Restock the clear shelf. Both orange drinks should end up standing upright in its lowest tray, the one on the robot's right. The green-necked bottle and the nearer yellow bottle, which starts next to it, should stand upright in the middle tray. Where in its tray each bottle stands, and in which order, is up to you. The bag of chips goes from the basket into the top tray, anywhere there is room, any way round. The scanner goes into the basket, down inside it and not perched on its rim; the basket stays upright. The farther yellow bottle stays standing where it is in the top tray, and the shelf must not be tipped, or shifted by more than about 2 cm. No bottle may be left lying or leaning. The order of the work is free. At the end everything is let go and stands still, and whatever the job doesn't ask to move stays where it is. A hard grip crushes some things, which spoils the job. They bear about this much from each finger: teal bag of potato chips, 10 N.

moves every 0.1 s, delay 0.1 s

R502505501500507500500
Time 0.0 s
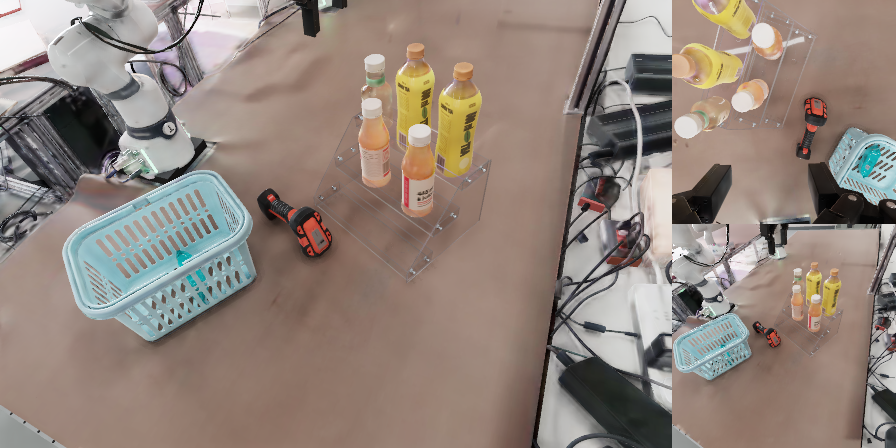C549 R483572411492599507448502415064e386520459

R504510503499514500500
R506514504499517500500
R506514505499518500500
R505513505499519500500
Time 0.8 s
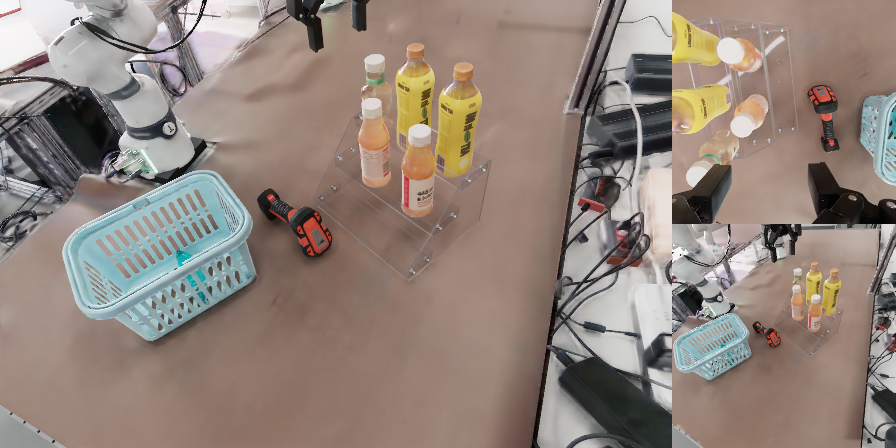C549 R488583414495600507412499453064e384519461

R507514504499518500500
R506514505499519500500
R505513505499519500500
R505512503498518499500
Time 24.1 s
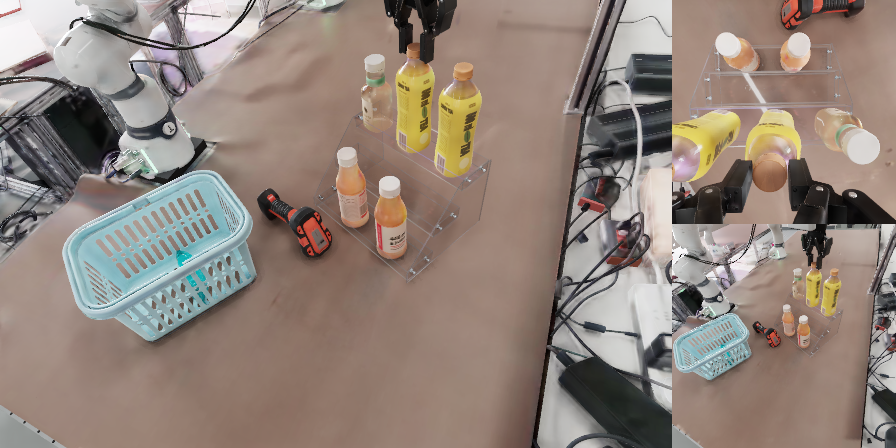C549 R520592425501600500436500577031e405531460

R500464499
R500479499
R501493500
hold
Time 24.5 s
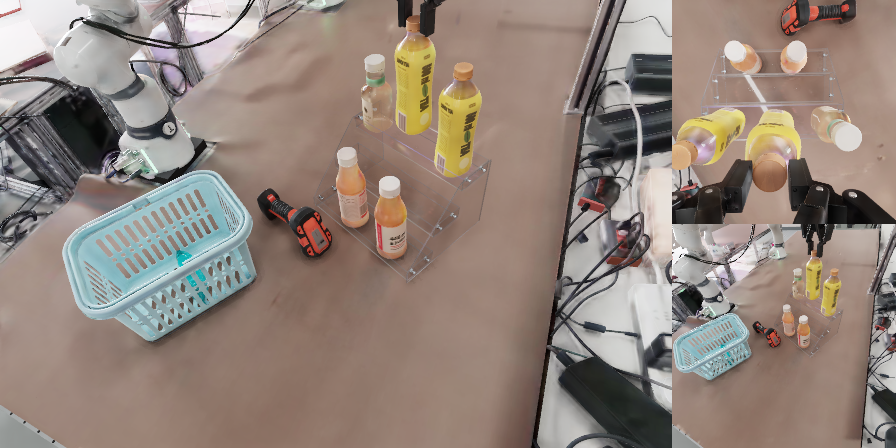C549 R519585425500600500436500577031e407532459

R501498500
R500496500
R500496500
R500497500
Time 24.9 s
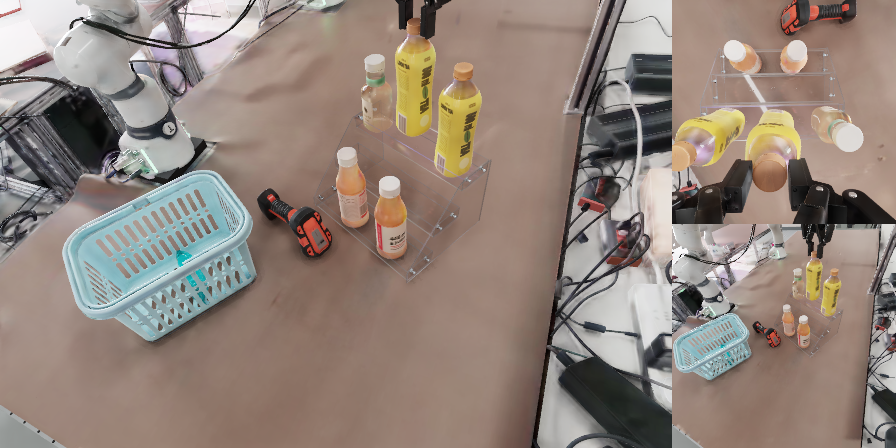C549 R520585425500600500436500577031e407532459

R500497500
R500497500
R500497500
R500497500
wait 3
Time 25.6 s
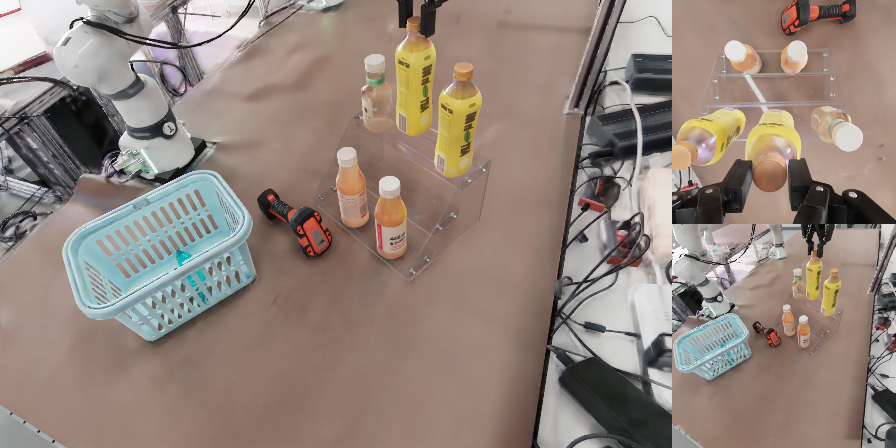C549 R520585425500600500436500577030e406532459

hold
R495499490
R489499480
R484499472
R484500473
R487501475
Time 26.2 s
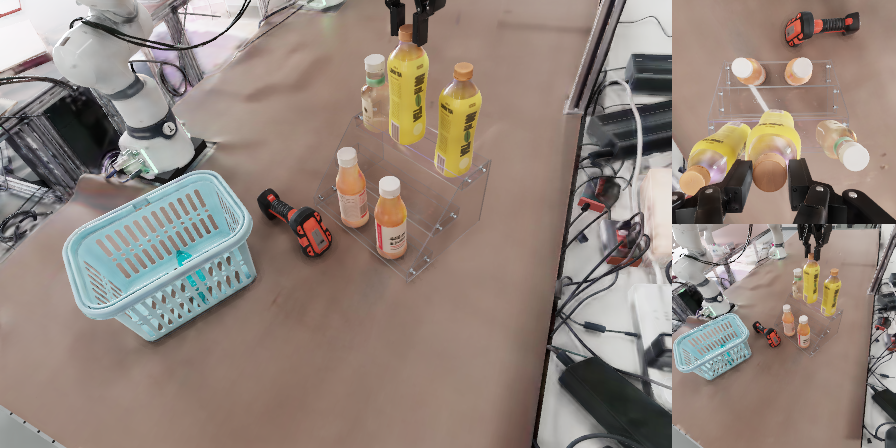C549 R514584415500600500436500577030e404530457

R487502474
R490512480
R494522487
R500531498
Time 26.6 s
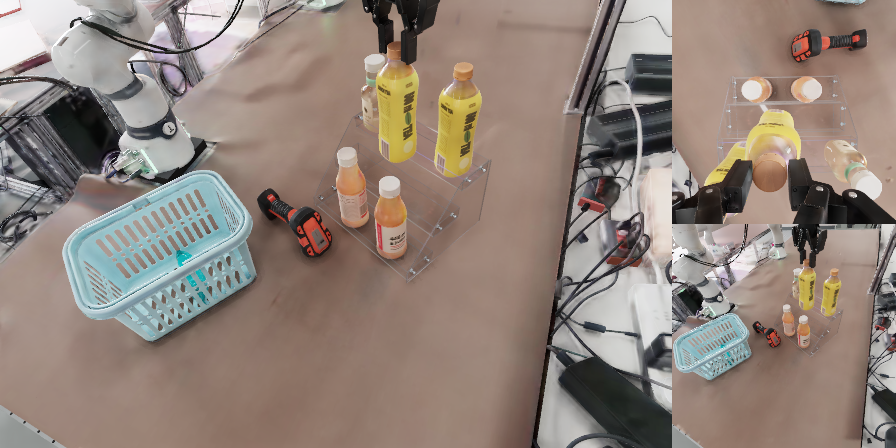C549 R510590406500600500436500577030e402529456

R502532501
R501530502
R501529502
R500517501
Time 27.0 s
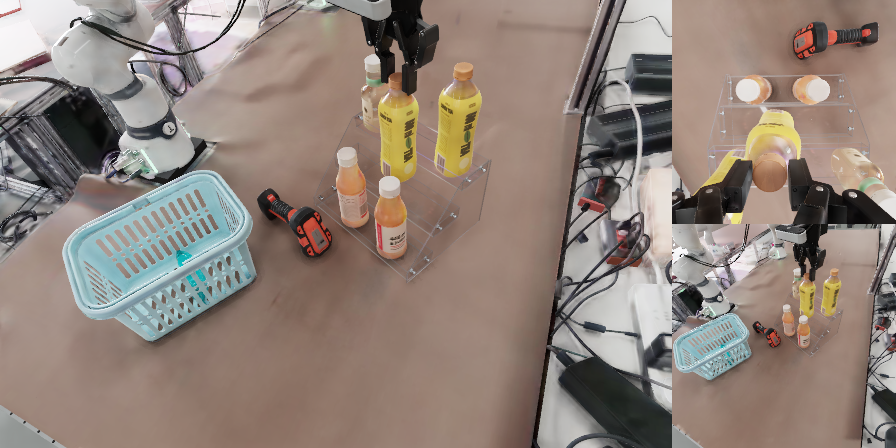C549 R510602407500600500436500577030e401528456

R500515501
R500515501
R500520501
R501513501
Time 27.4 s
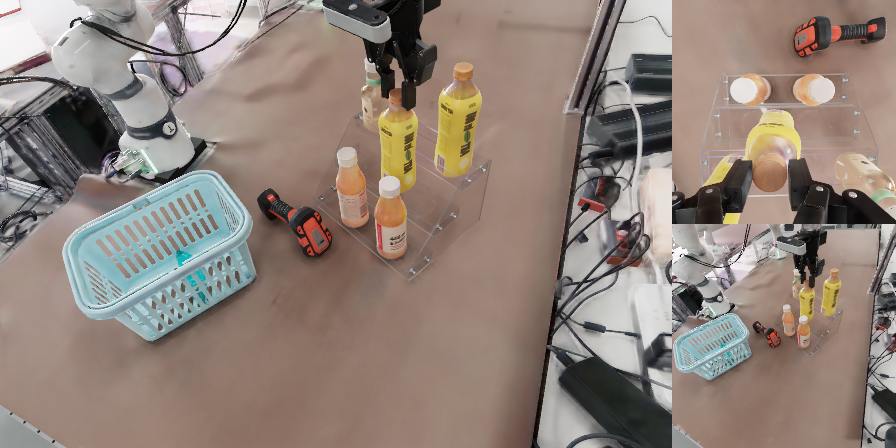C549 R510609407500600500436500577030e401528456

R501507500
R501507501
R501510501
R501510500
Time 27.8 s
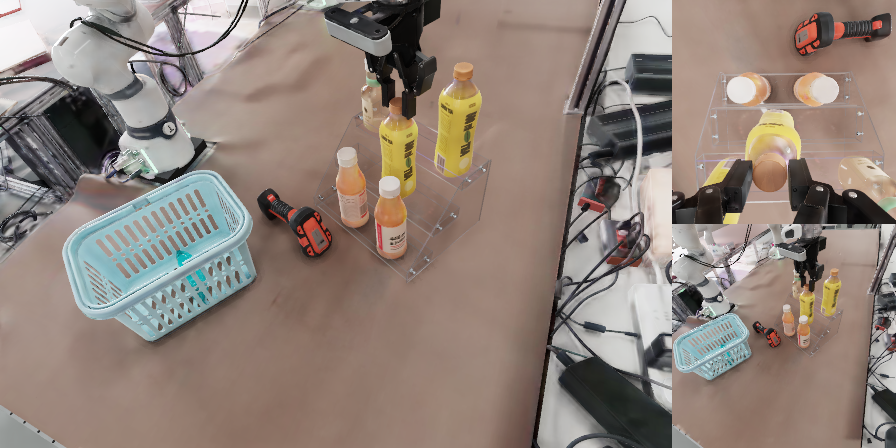C549 R511612407500600500436500577030e401529456

R500507500
R500506500
R500507500
R501505500500500500533
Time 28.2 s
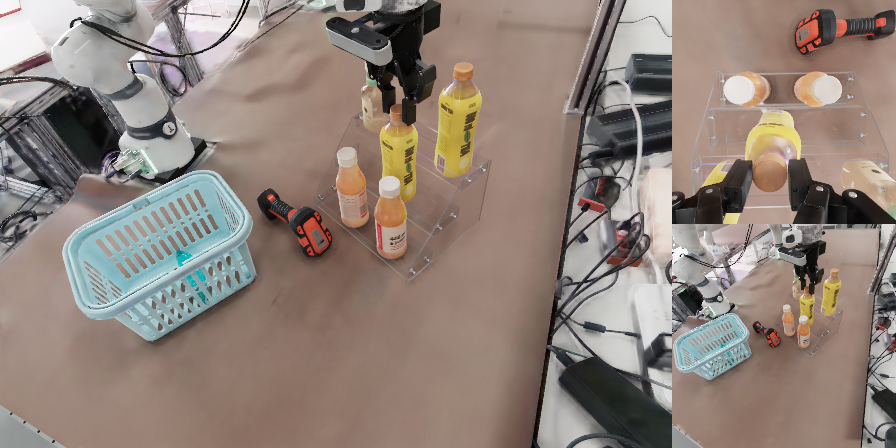C549 R511615407500600500436500577030e401529456

R501502500500500500533
R501500500500500500533
R499502501500500501527
R499504501501500501521
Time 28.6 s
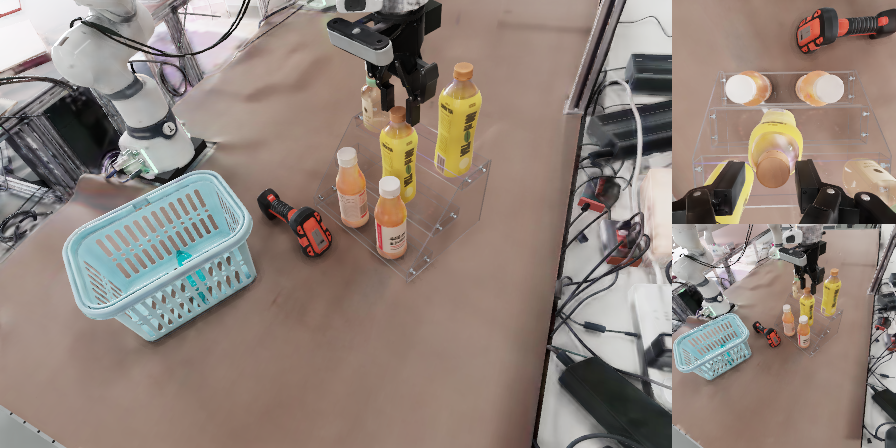C549 R511614407500600500436500577049e401529456

R499504501500500500514
R500504501500500500508
R499504500
R499503500
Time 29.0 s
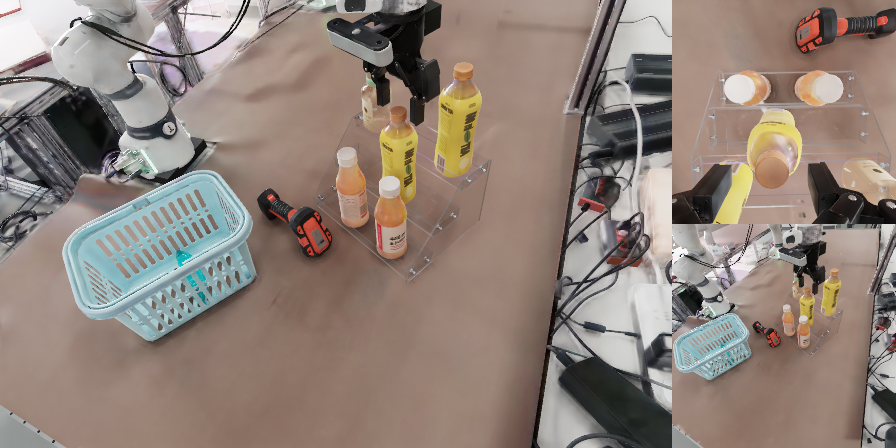C549 R511614407500600500436500577063e401529456

R499503500
R499503500
R499503500
R499503500
R499503500
R500502500
hold
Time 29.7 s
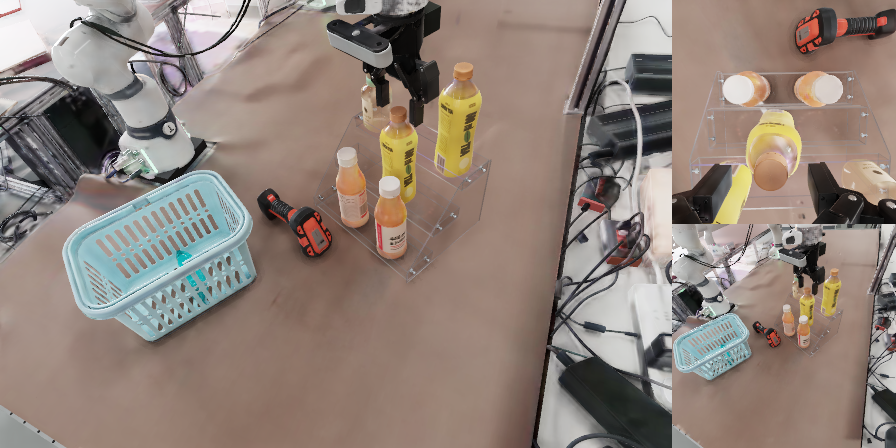C549 R511615407500600500436500577063e401529456

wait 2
R500487502
R499472504
R494462520
R491465534
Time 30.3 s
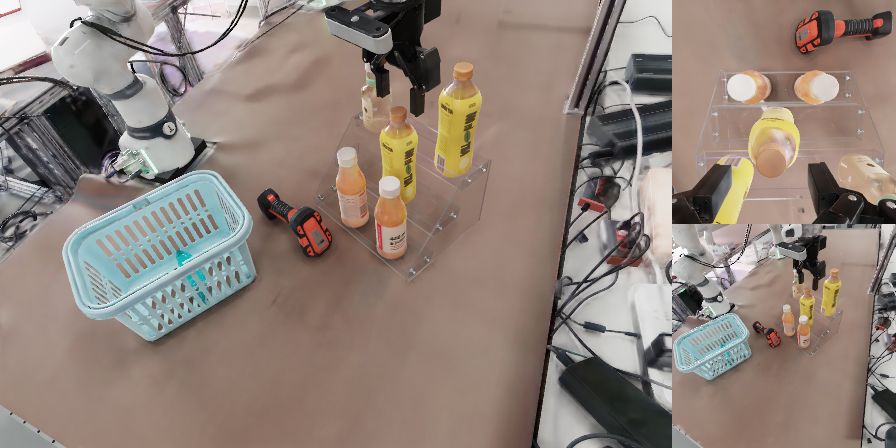C549 R510604412501600500436500577063e398526458

R492478538
R492486531
R491492527
R491493530
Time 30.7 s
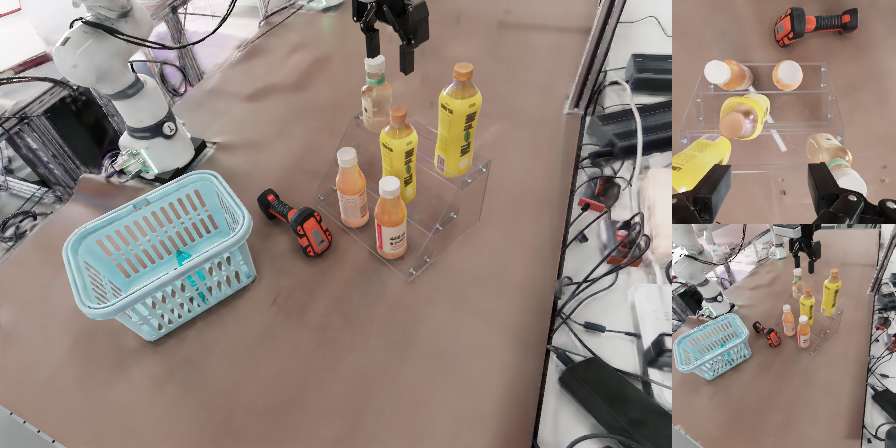C549 R507597426500600500436500577063e392522463

R491495533
R492498531
R495500518
R496501515
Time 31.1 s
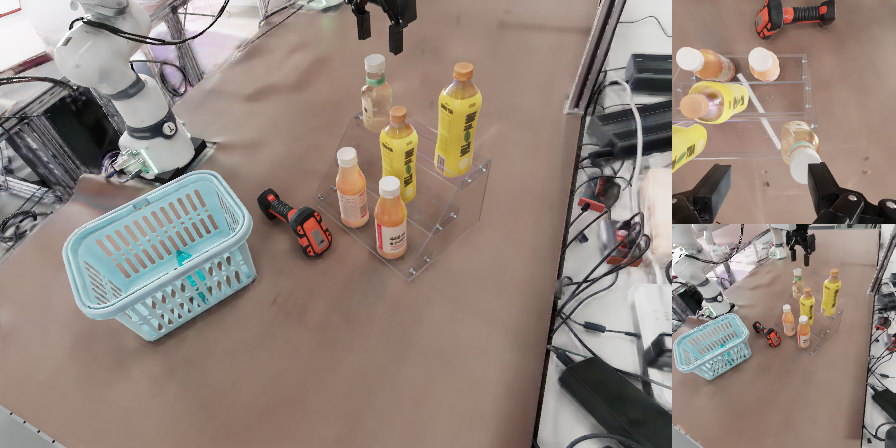C549 R504596436500600500436500577063e387519466

R496501515
R496501520
R497499514
R497504506
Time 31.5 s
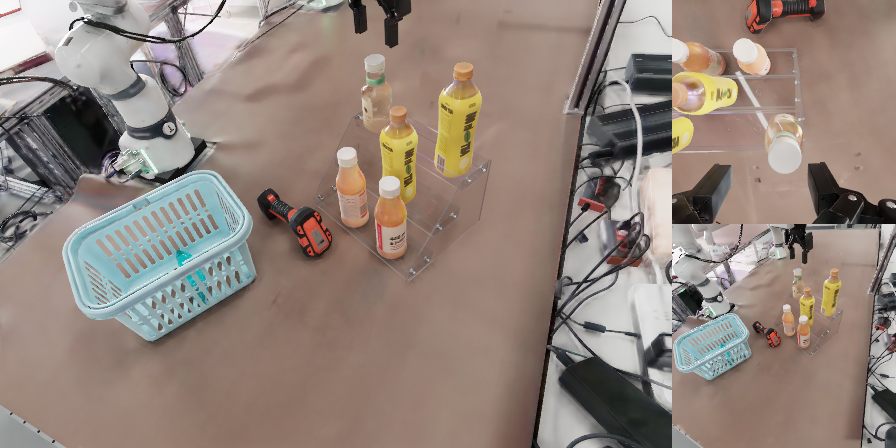C549 R503597443500600500436500577063e385518468

R498508503
R499509505
R499506505
R499504504
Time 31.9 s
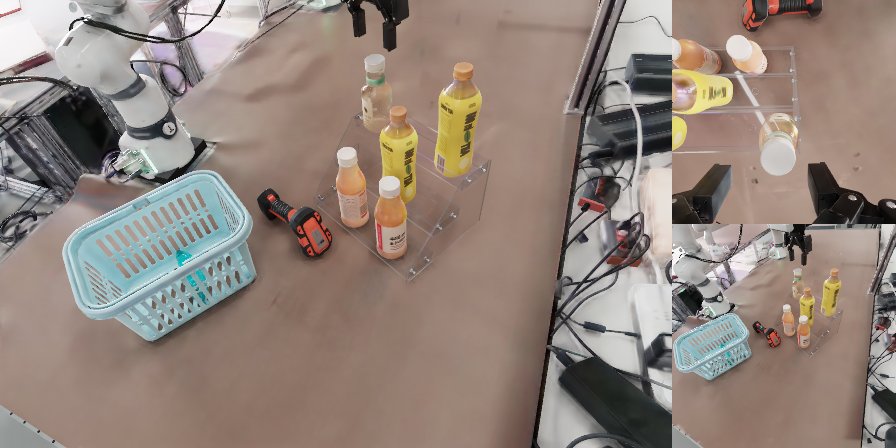C549 R502600444500600500436500577063e385518468

R499506503
R499506503
R499503502
hold
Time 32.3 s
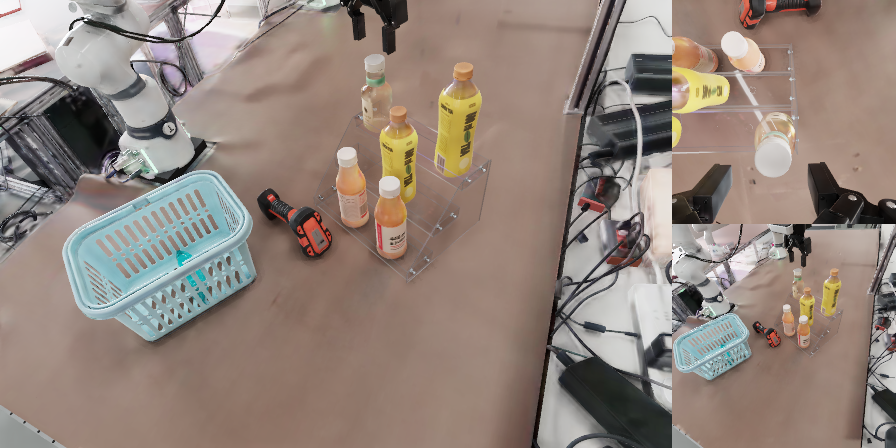C549 R502602445500600500436500577063e385518468

hold
hold
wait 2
R499509501
R499518500
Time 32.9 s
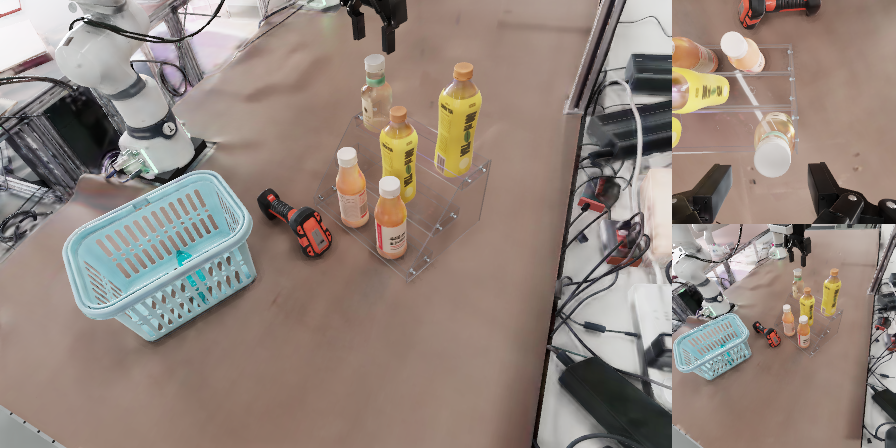C549 R502603445500600500436500577063e385518468

R501524500
R502523499
R501512500500500500460
R501504500500500500460
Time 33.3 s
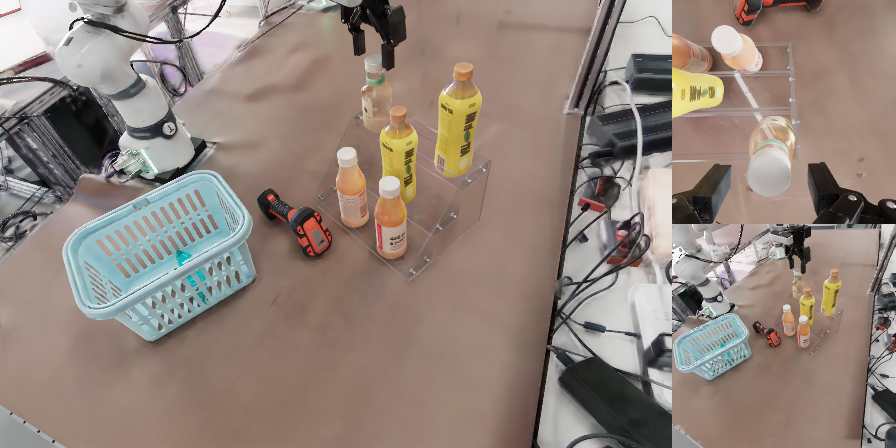C549 R502611445500600500436500577058e385518468

R501498500500500500460
R500499500500500500460
R500500500500500500460
R501500500500500500460
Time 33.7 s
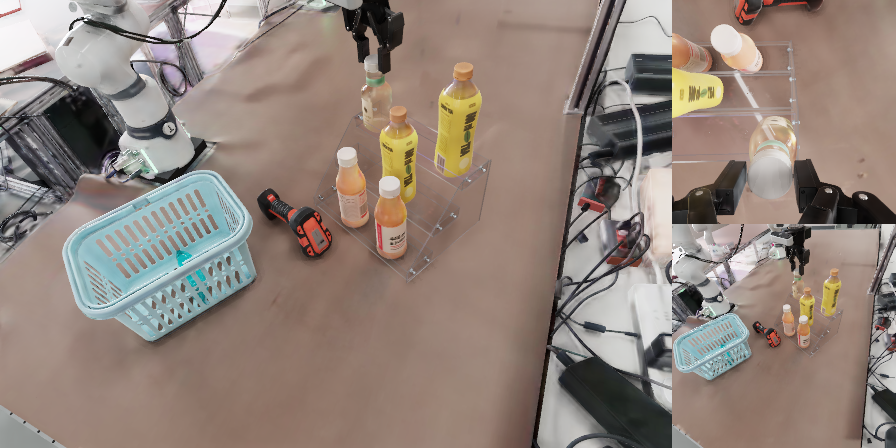C549 R502610445500600500436500577040e385518468

R501490500500500500460
R501479500500500500460
R501467500
R500464500
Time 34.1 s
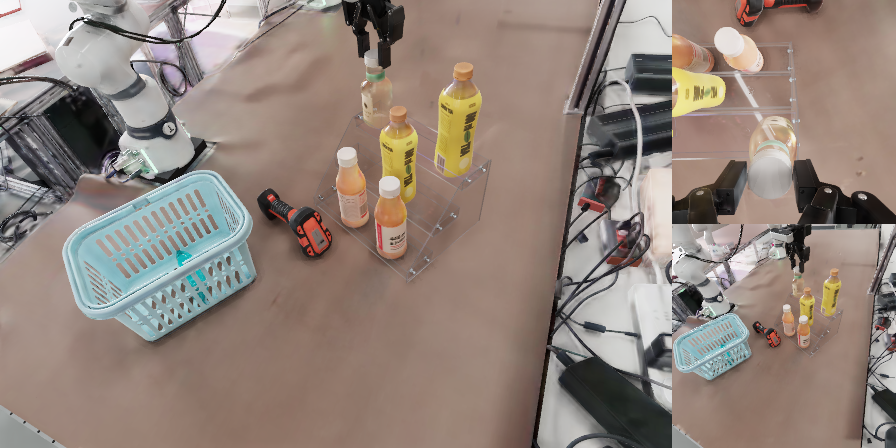C549 R502602445500600500436500577040e385518468

R500479501
R501494500
R501502500
R502499500
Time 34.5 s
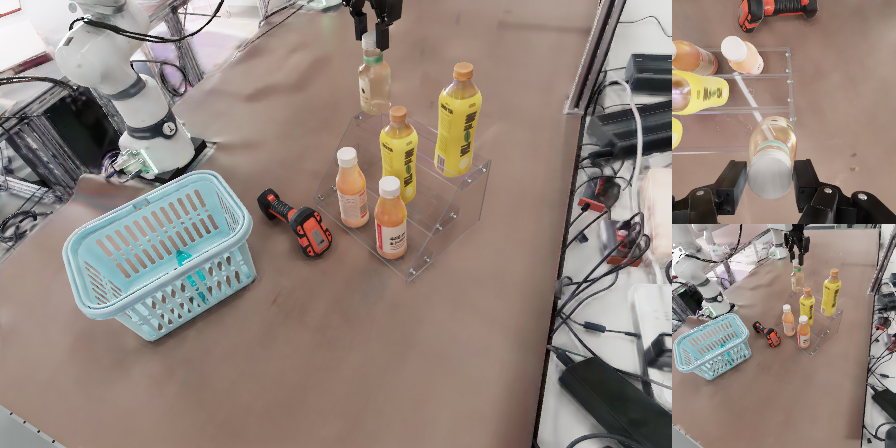C549 R501599445499600500436499577040e384518468

R502496500
R501497500
R501497500
R501498500
R501498500
R501498500
R501497500
R501497500
R501498500
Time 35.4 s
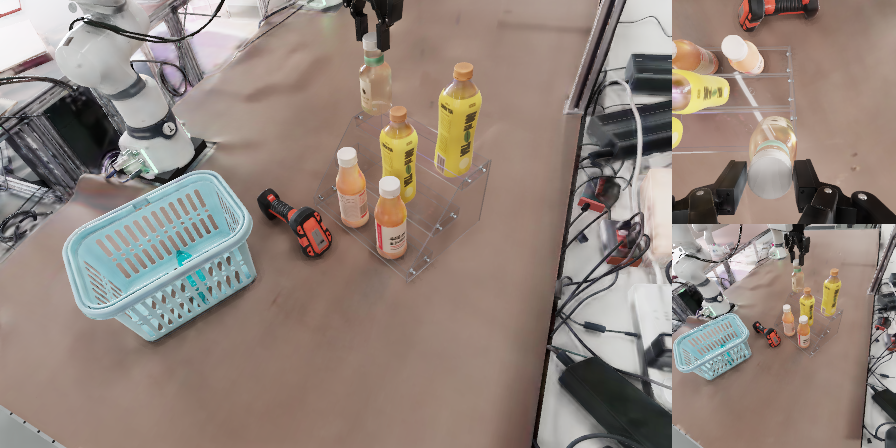C549 R502599445500600500436500577040e383518468

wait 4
R491498491
R482498483
R474498476
R475499477
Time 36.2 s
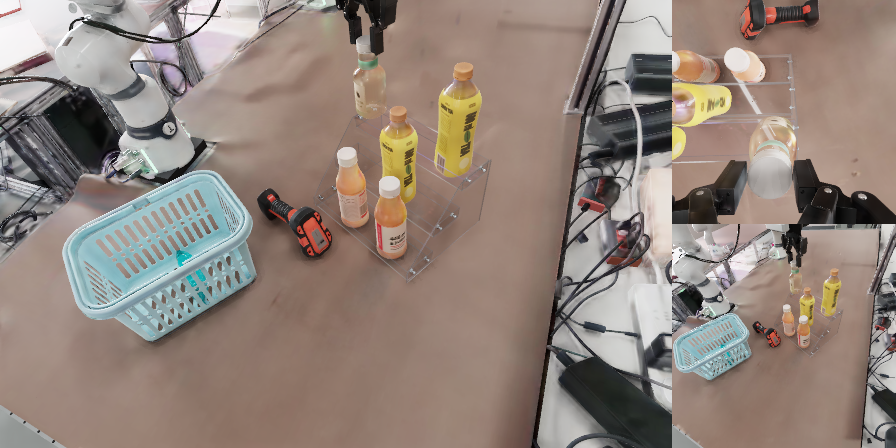C549 R495598438499600500436500577040e380517468

R481507481
R483515482
R492526491
R499532499
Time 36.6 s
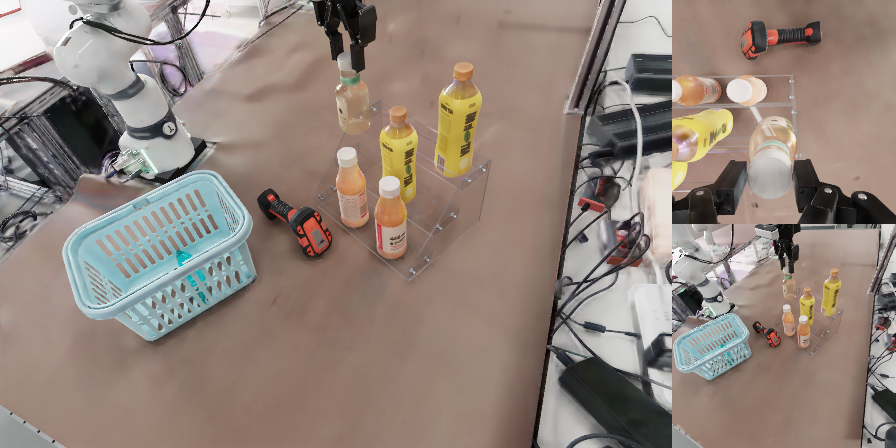C549 R488605431499600500436499577040e377516468

R504535504
R504534502
R502518500
R501515501
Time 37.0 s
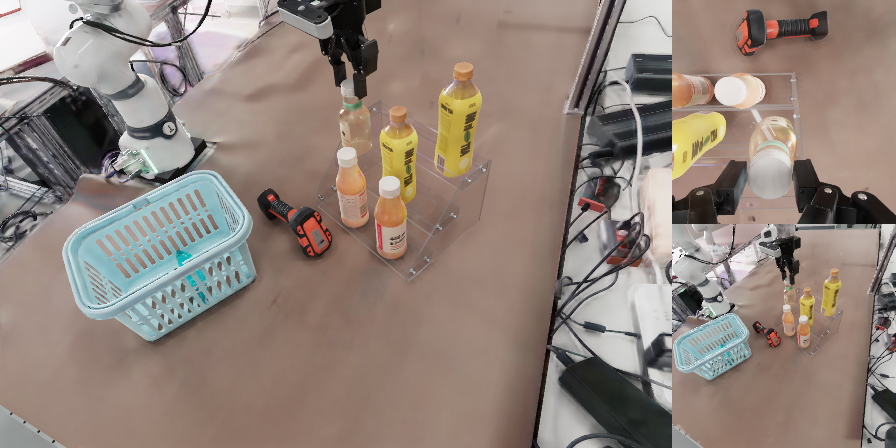C549 R489617432499600500436500577040e379516467

R500515501
R500521501
R502515500
R502508500
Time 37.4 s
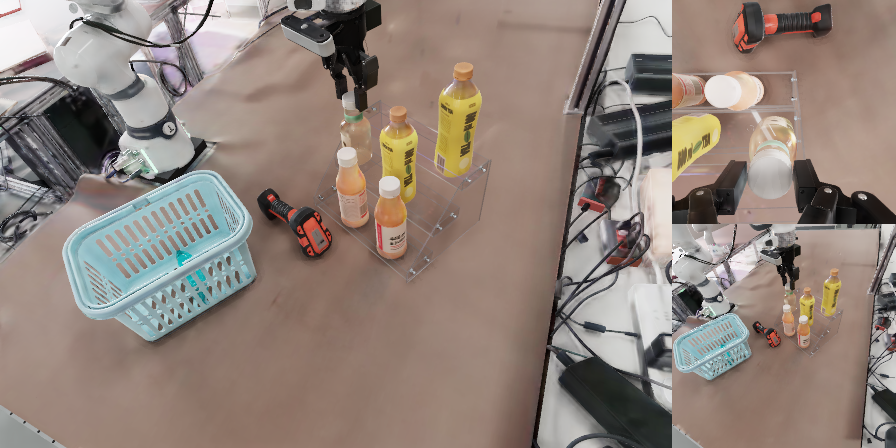C549 R489623432499600500436500577040e380517467

R501507501
R500510501
R501510501
R501507500
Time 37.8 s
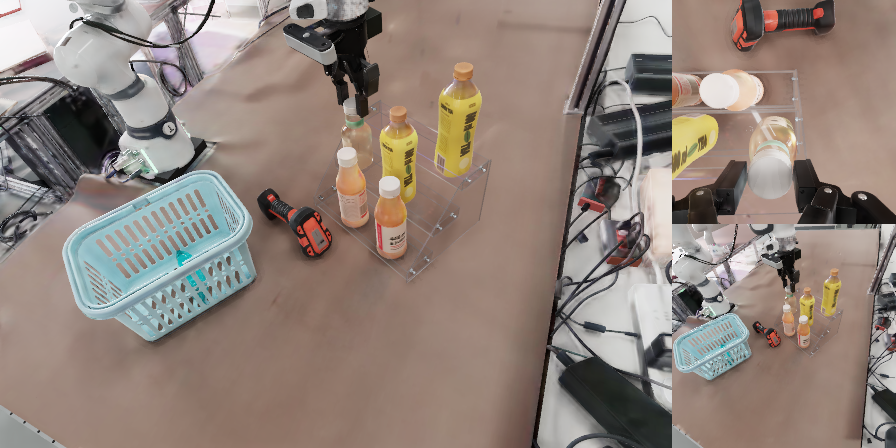C549 R489627432499600500436500577040e381517467

R501507500
R501508500
R501506500
R501502500500500499524
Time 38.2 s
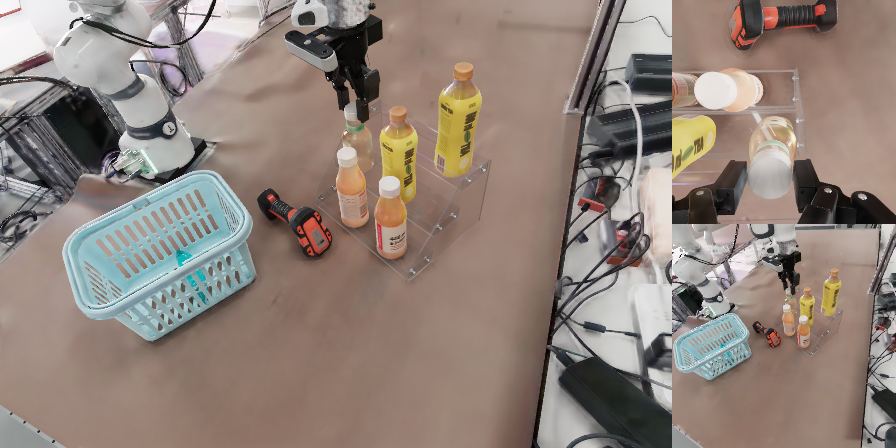C549 R490629432500600500436500577040e382517466

R500500501500500499524
R500500501501500500524
R499501501501500500519
R499503500500500500513
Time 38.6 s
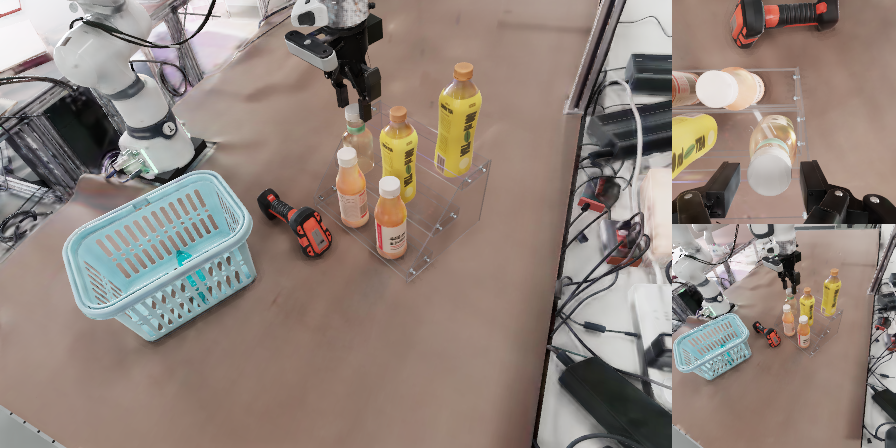C549 R490629432500600500436500577060e382517466

R500503500500500500506
R499503500
R499502500
R499502501
R499502501
R499502500
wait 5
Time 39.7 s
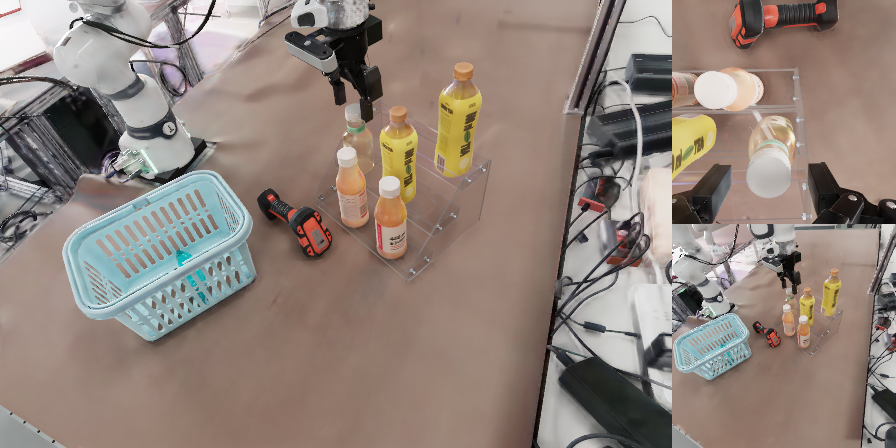C549 R489629432500600500436500577064e381517466

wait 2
R498487499500498500494
R495474497500497500494
R482477490500492500500
R472492484499488501500
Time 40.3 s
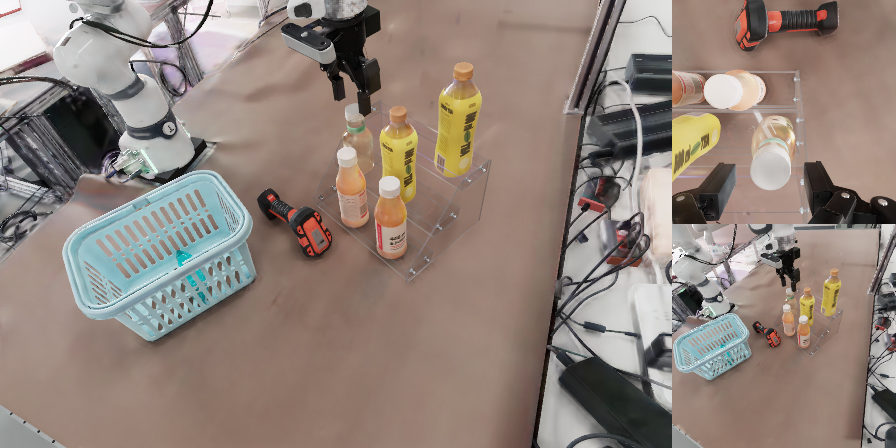C549 R487621431500600500431500573057e378516467

R468506480499487500500
R471505482499486499500
R470501484500486500500
R469502483499487500500
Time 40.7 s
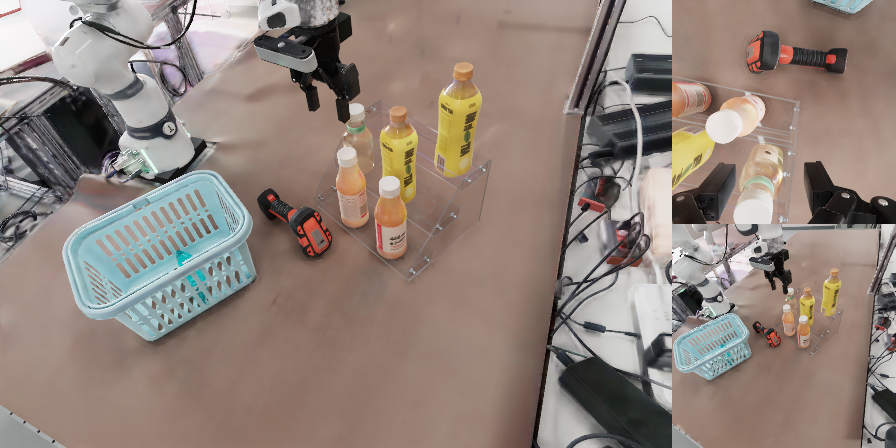C549 R474623423500600499418500557057e370514468

R471503482499487500500
R470504482499486500500
R470503482500486500500
R471503482499487499500
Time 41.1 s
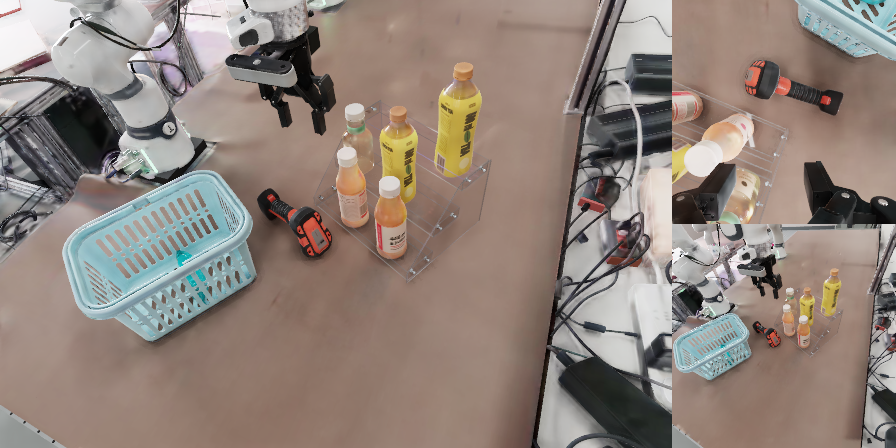C549 R462625415500600498408500539057e362513469

R470503483499487499500
R470503483499486500500
R470503482499486500500
R471503481499486500500
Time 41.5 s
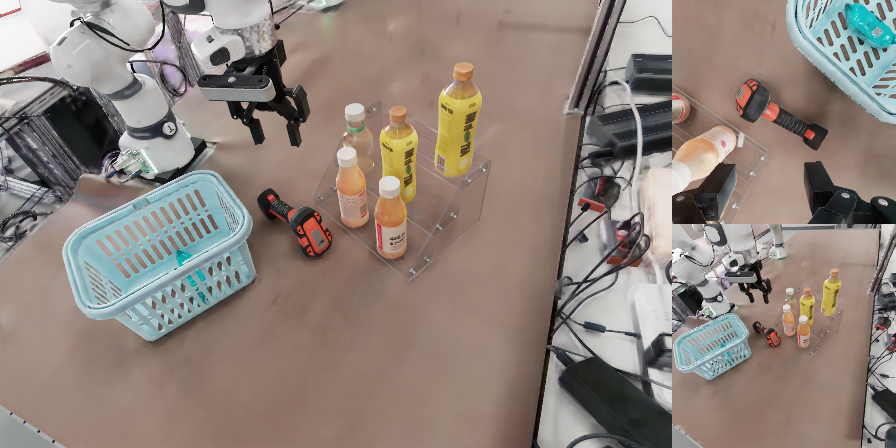C549 R450626407500600497402501519057e355513471

R470504483500486500500
R470503483500487500500
R471502482499487499500
R471503483499486499500
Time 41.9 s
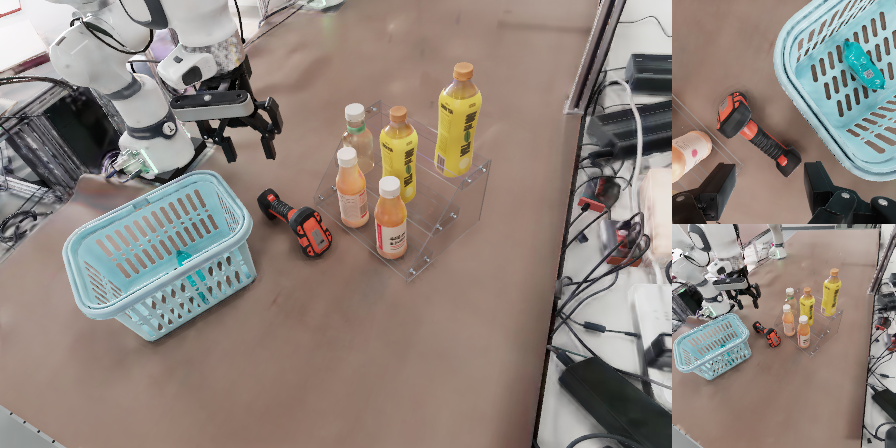C549 R438627400501600497400501499057e349513471

R470504483499486500500
R470503482499487500500
R471503482499487500500
R470503483500486500500
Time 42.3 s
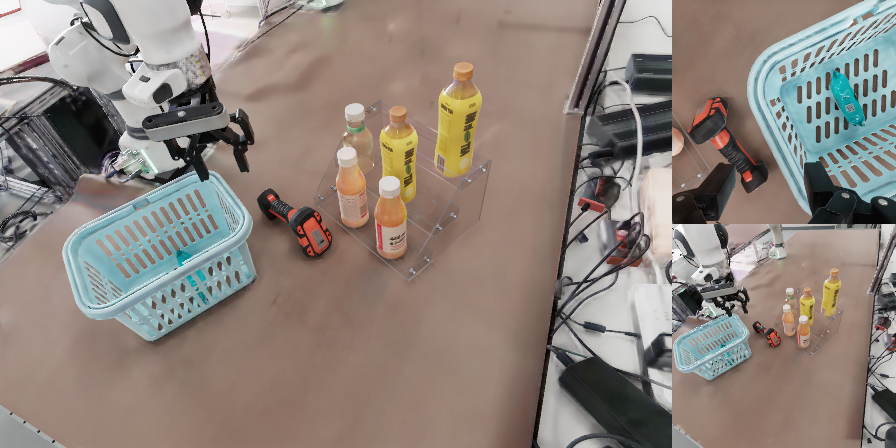C549 R425629392502600496402501479057e344514472

R471504483500486500500
R471503482499486499500
R471504483499486499500
R471505483499487500500
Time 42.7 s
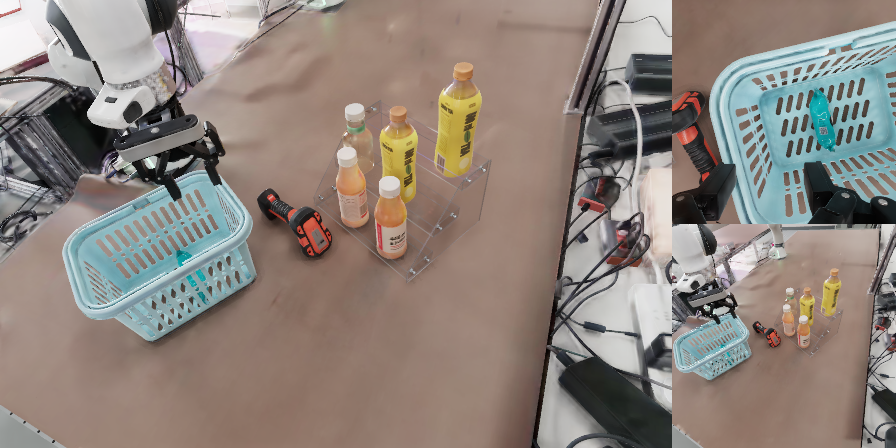C549 R413630384503600495409501459057e340515472

R472509483499487500500
R474513484499487500500
R477521486500490500500
R481525488500492500500
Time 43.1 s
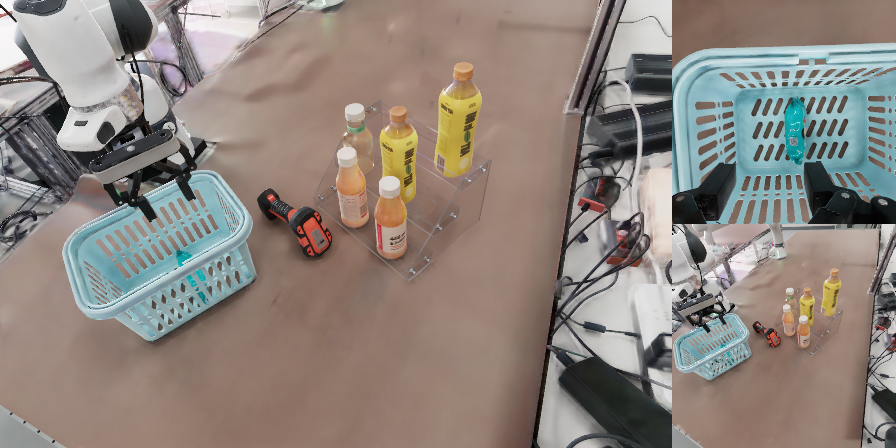C549 R401635378504600495418500443057e339515471

R491517493500495500500
R497516497500497499500
R499517499
R497522498500498500500
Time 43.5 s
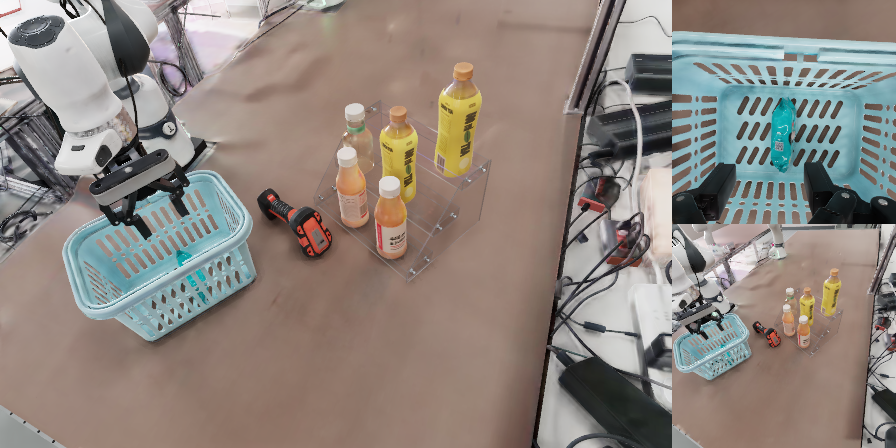C549 R398644375504600495421500438057e342515467

R499515498
R502509499
R500509500
R500511500
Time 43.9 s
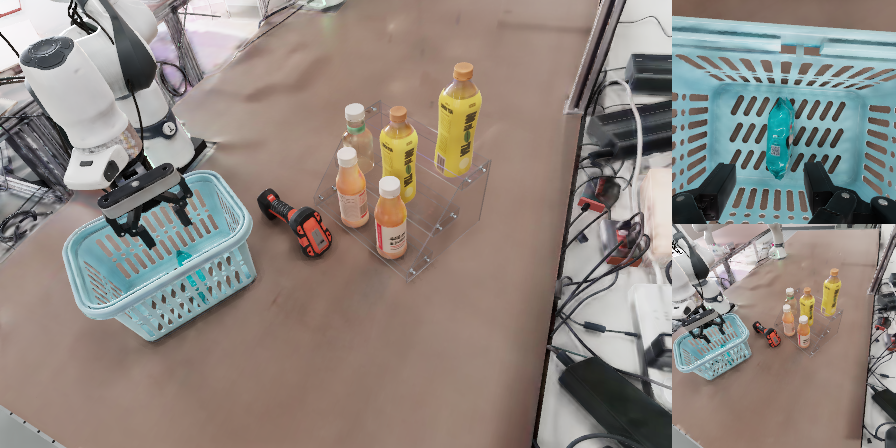C549 R397648375504600495422500438057e346514465

R501509500
R501507500
R500507500
R501508501
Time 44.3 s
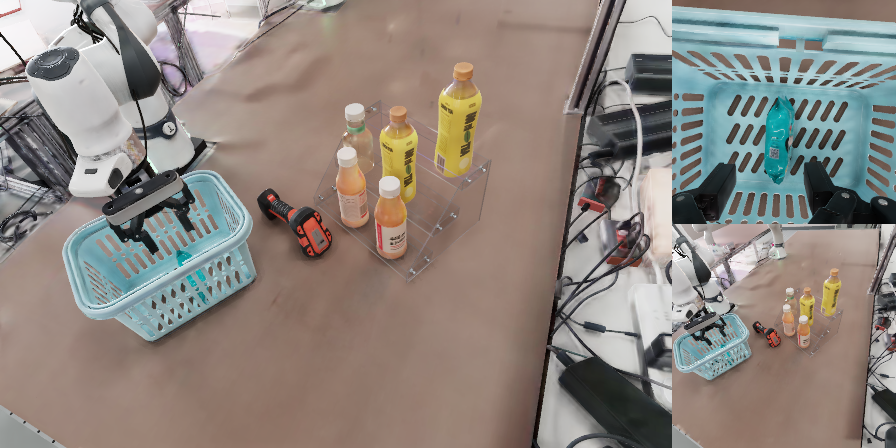C549 R397652375504600495422500438057e349514463

R501507500
R501503500
hold
hold
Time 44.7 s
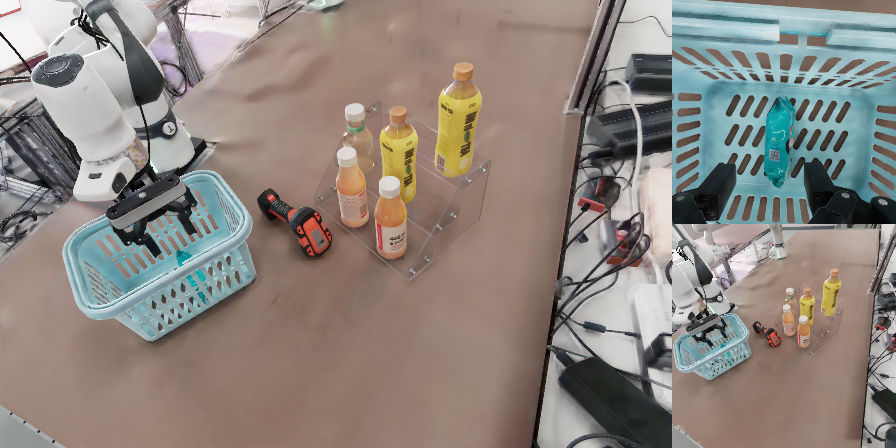C549 R398653375504600495422500438057e351514461

hold
R500512498499503499500
R500524496499505499500
R499535495498506499500
R501535494498505499500
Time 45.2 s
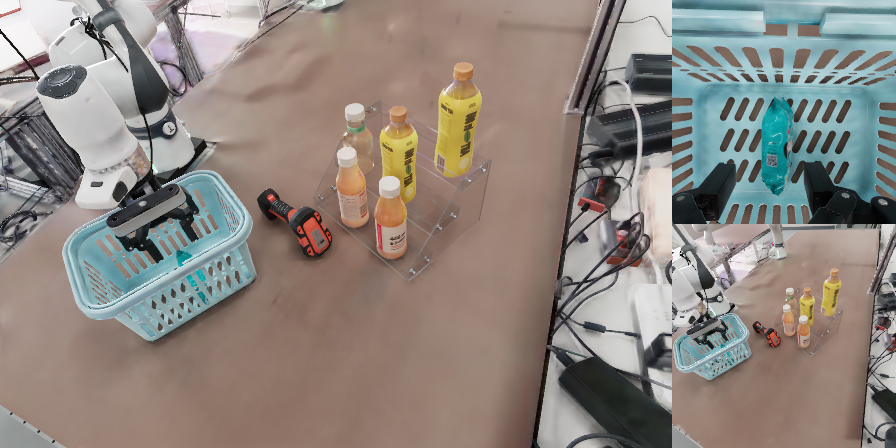C549 R397663374505600493418500443057e360515457

R500534496498503499500
R500534498
R501533499
R502531499
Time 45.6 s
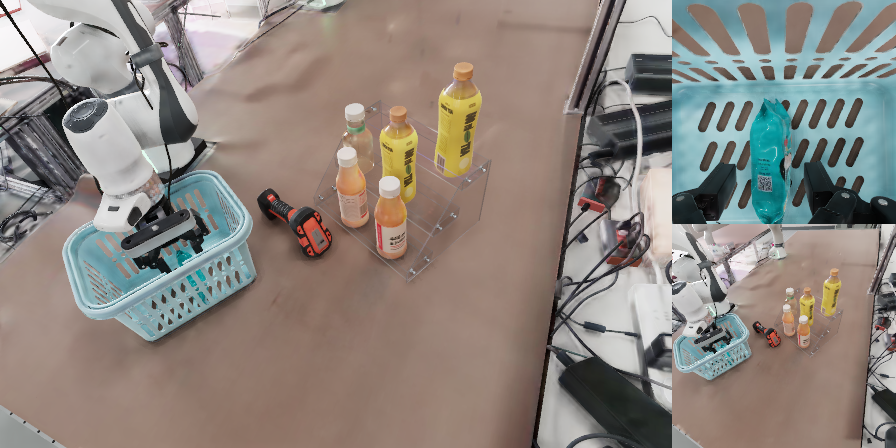C549 R397675373505600492417499445057e374519451

R500517498500501499478
R501504499500501499478
R502497499500500499480
R500499501501500500487
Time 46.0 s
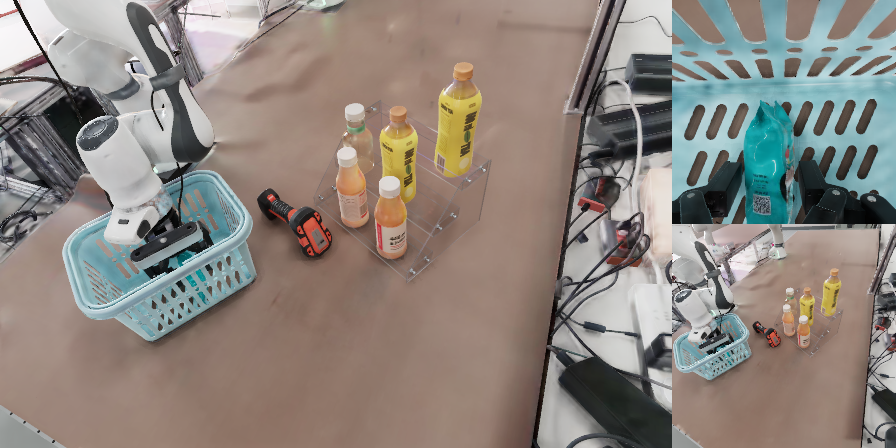C549 R398679372506599491416500445041e381522447

R499501501501500501494
R499501502
R499502501
R499502501
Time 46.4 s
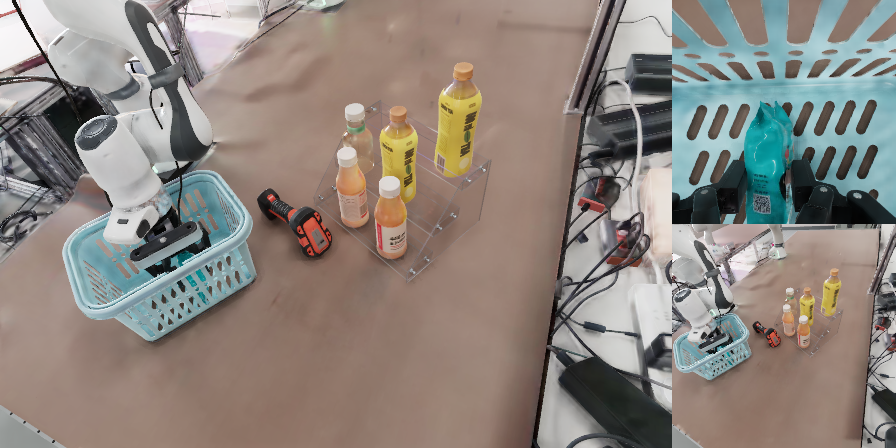C549 R397679373506600492416500445035e380521448

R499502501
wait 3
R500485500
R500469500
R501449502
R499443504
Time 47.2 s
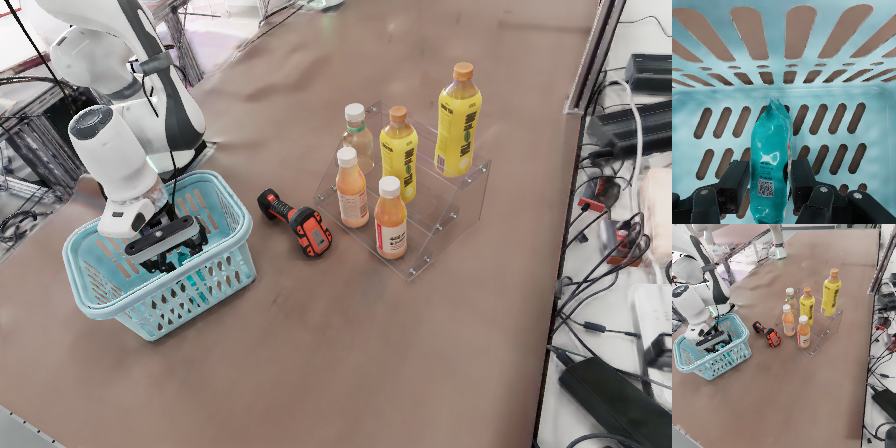C549 R398669372506600492416500445035e369518454

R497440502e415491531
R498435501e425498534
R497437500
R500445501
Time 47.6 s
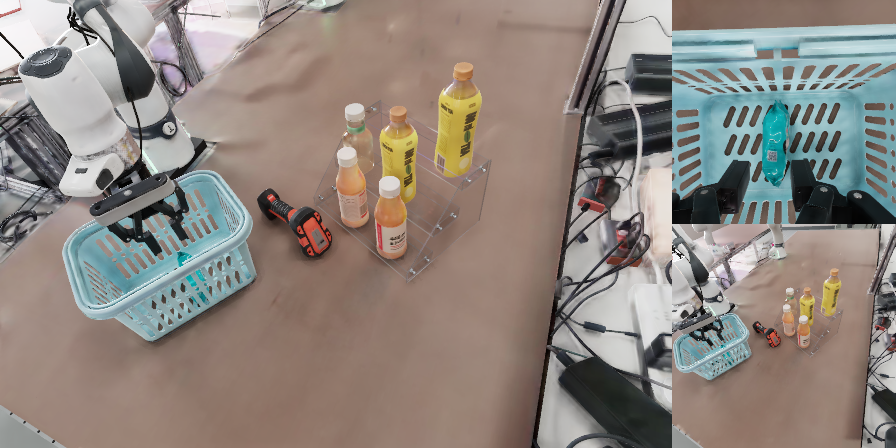C549 R397641372506600492416501445035e340516466

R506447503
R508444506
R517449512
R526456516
